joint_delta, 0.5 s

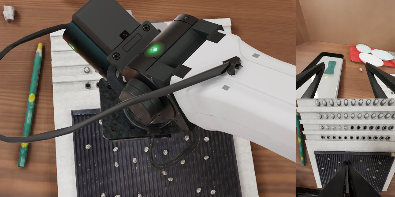R joints 48 96 57 -44 5 41, 215 -31 50, 14 4 -99, 12 -99 -2, 5. L joints 5 2 1 -5 3 -5, 243 265 178, 100 5 -9, 6 -99 11, 95. Camera 4 8 730, 33 -7 -94, 1 -100 7

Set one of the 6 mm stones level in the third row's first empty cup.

R497498478632649540496
